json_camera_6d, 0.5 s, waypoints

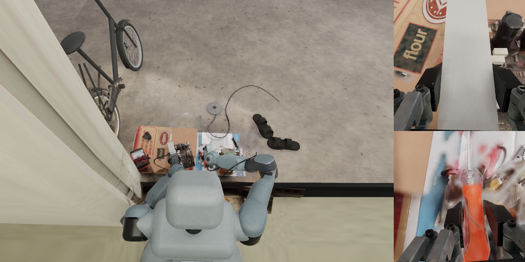R 63 199 1571, -13 9 99, 99 -9 13, 26. L -179 179 1521, -21 -24 95, 97 -20 16, 45. Camera 1451, 3 -54 -84
{"right": {"position": [0.063, 0.199, 1.571], "rotation": [-0.103, -0.992, 0.076, 0.987, -0.093, 0.134], "gripper": 0.026}, "left": {"position": [-0.179, 0.179, 1.521], "rotation": [-0.155, -0.948, -0.277, 0.966, -0.204, 0.158], "gripper": 0.045}}

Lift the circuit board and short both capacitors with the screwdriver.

{"right": {"position": [0.063, 0.199, 1.571], "rotation": [-0.104, -0.992, 0.076, 0.987, -0.093, 0.134], "gripper": 0.058}, "left": {"position": [-0.182, 0.180, 1.522], "rotation": [-0.153, -0.949, -0.274, 0.965, -0.203, 0.165], "gripper": 0.086}}
